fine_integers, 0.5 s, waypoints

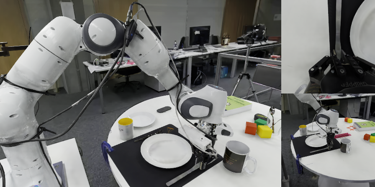R 598 -176 17, -14 -1 -99, -2 100 -1, 21. Camera 126 -581 577, 42 83 -37, 89 -46 -4
59754,-17626,1747,285,-30026,169,2101

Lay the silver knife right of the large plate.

59627,-17603,1798,273,-30016,154,3492
